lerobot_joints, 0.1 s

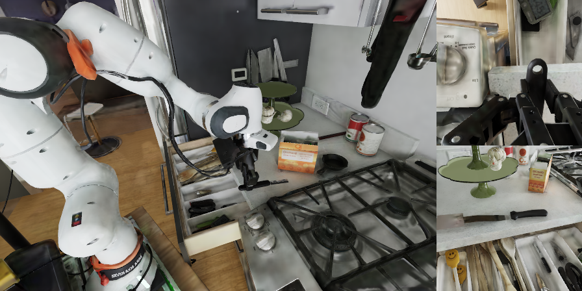R joints -20 -10 7 -145 -3 132 18, 416 -112 55, -8 -6 -99, 49 87 -9, 24. Camera 28 -482 592, 50 66 -56, 75 -65 -10
{"j1.pos": -20.3, "j2.pos": -10.0, "j3.pos": 7.2, "j4.pos": -144.6, "j5.pos": -3.5, "j6.pos": 132.3, "j7.pos": 17.8, "grip.pos": 26}

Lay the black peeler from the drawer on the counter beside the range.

{"j1.pos": -21.2, "j2.pos": -3.7, "j3.pos": 6.8, "j4.pos": -139.4, "j5.pos": -6.0, "j6.pos": 132.8, "j7.pos": 18.2, "grip.pos": 0}
